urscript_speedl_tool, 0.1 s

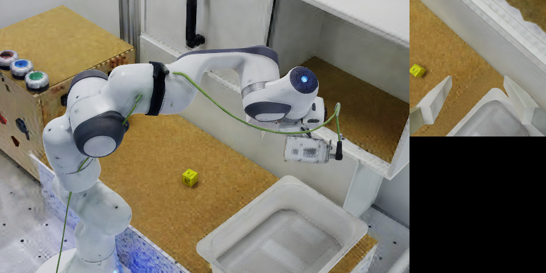R 265 1034 1266, -1 87 49, 100 0 2, 79. Camera 1284, 4 64 77, 100 -6 0

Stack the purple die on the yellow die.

speedl(in_tool([0.046, 0.119, -0.046, -0.22, -0.03, 0.42]), a=5)
rq_move(0)
